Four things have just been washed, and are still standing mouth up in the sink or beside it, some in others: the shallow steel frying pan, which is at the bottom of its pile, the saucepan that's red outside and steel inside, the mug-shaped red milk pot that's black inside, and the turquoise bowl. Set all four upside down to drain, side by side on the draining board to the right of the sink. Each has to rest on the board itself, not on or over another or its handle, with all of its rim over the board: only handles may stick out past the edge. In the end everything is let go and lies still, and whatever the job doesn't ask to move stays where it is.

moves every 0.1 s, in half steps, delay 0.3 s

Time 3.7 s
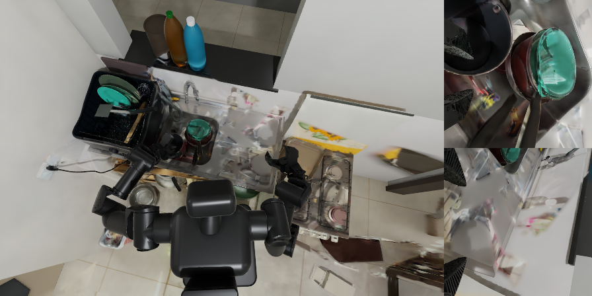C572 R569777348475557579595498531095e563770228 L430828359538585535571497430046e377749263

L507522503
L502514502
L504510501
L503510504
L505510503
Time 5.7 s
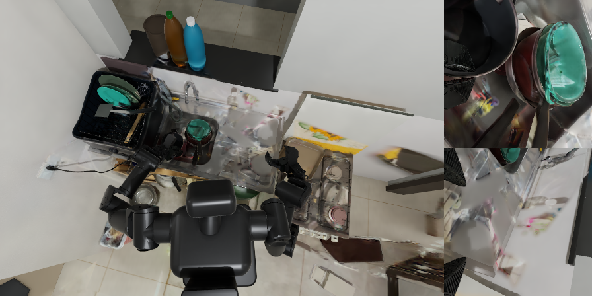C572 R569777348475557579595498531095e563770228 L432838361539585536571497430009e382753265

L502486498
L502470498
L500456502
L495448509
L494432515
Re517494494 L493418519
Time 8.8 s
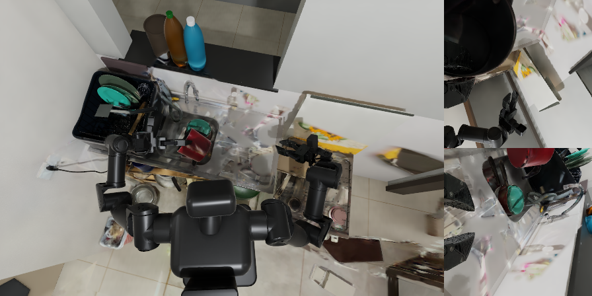C572 R572772349430552549567522571033e594757242 L462761347597523509525413457007e382749273

R509484509498478512500 L561474499481498466494e507510489
R509484509500480512500 L558486494481500468494
R508484511500480512500e537454533 L558484498481500466494
R505482509500480514500e539448533 L557478500483500464494
R509484507500480512500 L555478500483498464494e539528492
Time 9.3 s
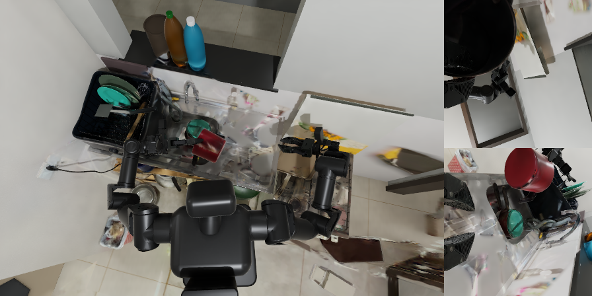C572 R573769349416545531547531583033e601751251 L478753346599494509497403474007e389756273

R490478503506492511500 L555478500483498464494e541526492
R475470506514504512500 L556486498483500466494
R467466499512512512500e500506458 L555484502483500464494
R467468499510518511500e501504447 L551480505483500464494
R485484494504510501500 L531486502491500479494
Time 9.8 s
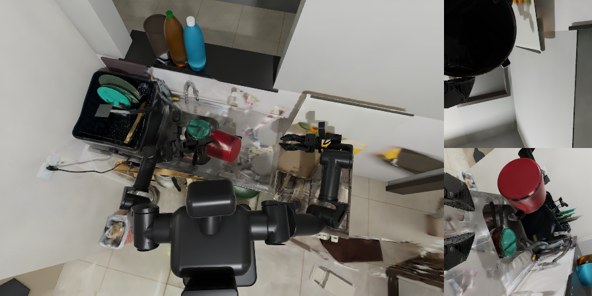C572 R572765350408535519531533589033e606745257 L492749346593465513467406490007e400764271

R482490499501506504500 L527488502491500481494
R477486507501508504500 L527486506491498477494
R475486508503506504500 L535488501491500477494
R485488506 L518492501494500489494e509500505
R487494508 L512492502497500490494e499498506
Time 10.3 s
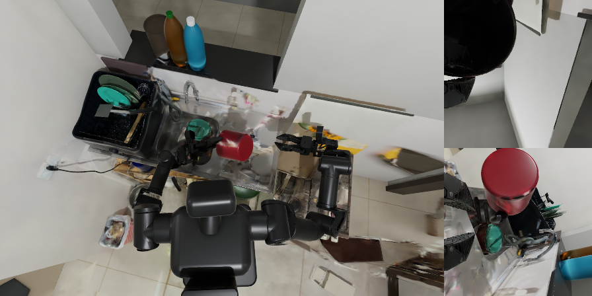C572 R565760350409529529537530588033e604747250 L502747347582446519445417501007e412769270

R487498508 L514490500496500488494
R485498508 L518490501497500490494
R489498508 L512488502497500490494
R491498507 L508490503499500490494
R491498507 L510490503499500492494e495494511
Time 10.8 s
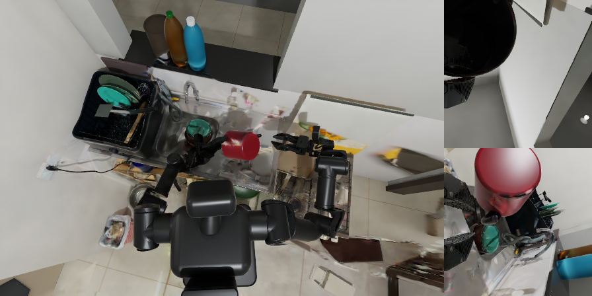C572 R561760351409529530538530587033e603749250 L507746347575438523435424506007e417771270

R491496507 L512490502499500494494e490494514
R491496507 L510490499499500494494
R493496505 L508490499
R497496505 L502490502
R499496504 L500492502e495496509
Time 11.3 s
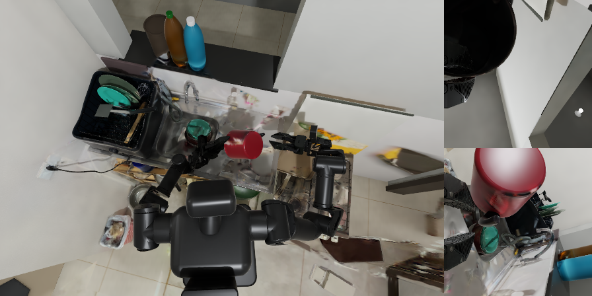C572 R559761352409529530538530587033e602749250 L510746347571434525430429508007e419770271

R501496504 L500492502
R501496504 L500492500
R501496504 L498490500
R500496502 L498492500
L500496500
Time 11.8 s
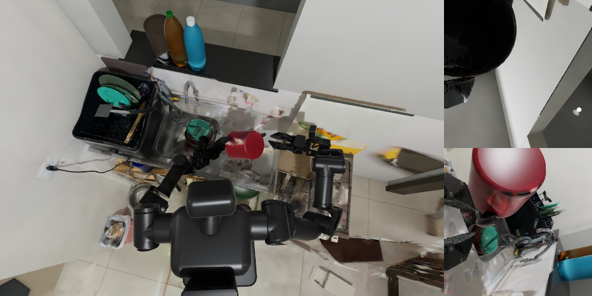C572 R559761352409528530538530587033e602749251 L511746347570433526429430509007e419770271

hold
hold
hold
hold
hold
